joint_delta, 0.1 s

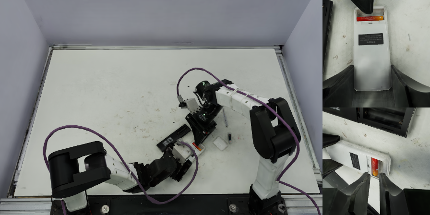R joints 24 110 74 -58 -27 -17, 243 -120 40, -24 39 -89, 60 -66 -45, 13. L joints -73 100 30 40 -20 -12, 169 -53 19, 58 -67 -47, -75 -66 0, 54. Camera -153 26 947, 51 0 -86, -1 -100 0

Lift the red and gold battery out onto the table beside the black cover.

R503500495503485491499 L500509492459508503467
